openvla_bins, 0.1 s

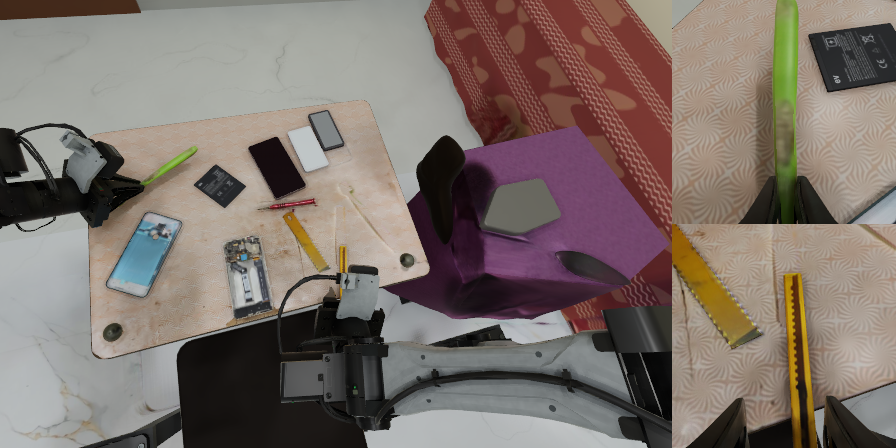R 10 125 567, -11 -39 91, 98 9 16, 38. L -372 -69 590, 48 -24 84, 70 69 -20, 10. Camera 614, 12 -37 -92

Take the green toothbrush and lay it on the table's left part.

128 128 128 128 128 128 98 128 128 128 128 128 128 0
